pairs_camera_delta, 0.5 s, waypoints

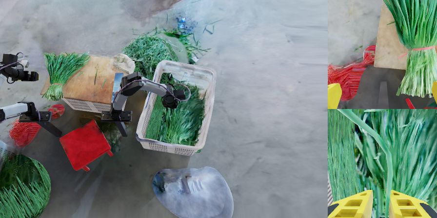R 52 -18 1489, 10 31 94, 96 23 -18, 16. L -881 -204 1380, 1 4 100, 100 0 -1, 94. Camera 1703, 0 -45 -89

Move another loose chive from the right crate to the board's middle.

R: position x=-132 y=-95 z=-29 rotation rx=+2.0 ry=-3.2 rz=+0.3 grip=-3 | L: position x=+0 y=+0 z=+0 rotation rx=-0.3 ry=-0.7 rz=-0.2 grip=+1
